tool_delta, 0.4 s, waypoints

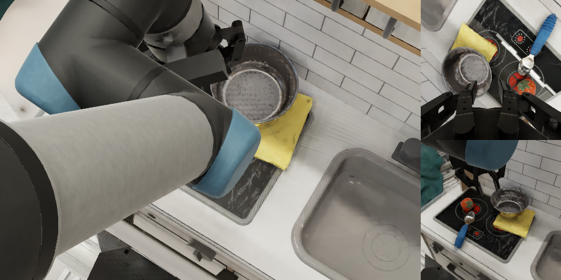R -6 802 376, 24 97 5, -95 25 -17, 36. Camera 962, 0 94 33, 100 0 0

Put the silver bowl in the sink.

R504505544500500500501
